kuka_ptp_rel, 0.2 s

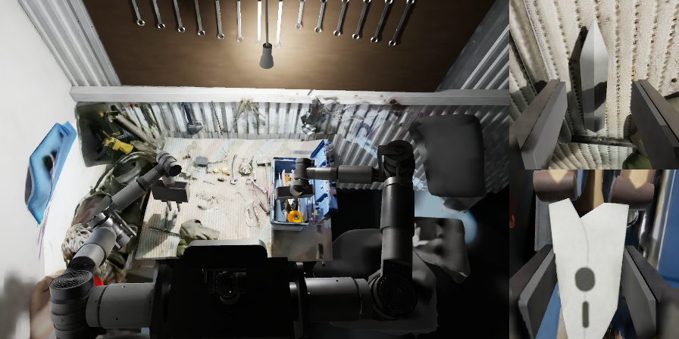R joints 2 74 -22 -89 71 63 77, 501 -231 96, 33 1 -94, 6 -100 1, 30. L joints -132 -79 144 -80 -51 110 -45, 475 289 50, -26 4 -97, -13 -99 0, 32. Camera -138 -50 1319, 54 -2 -84, -3 -100 1

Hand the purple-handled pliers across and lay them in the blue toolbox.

R: PTP_REL {A1 -0.31, A2 0.09, A3 -0.14, A4 0.07, A5 -0.36, A6 -0.18, A7 0.25}
R: GRIP(0.0)
L: PTP_REL {A1 0.36, A2 -0.07, A3 0.14, A4 0.73, A5 0.39, A6 -0.79, A7 0.51}
L: GRIP(31.4)
